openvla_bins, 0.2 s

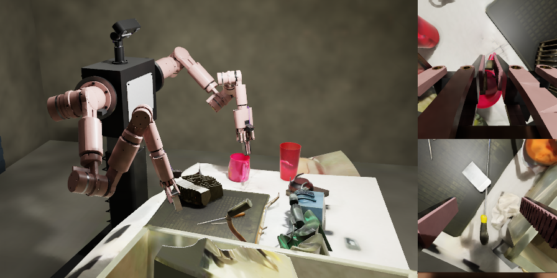R -108 223 1463, 29 92 26, 34 16 -93, 81. L 169 53 1976, 12 98 17, -81 19 -55, 13. Camera 885, 0 -94 -34

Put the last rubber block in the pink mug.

128 128 128 128 128 128 255 115 116 156 140 113 132 0
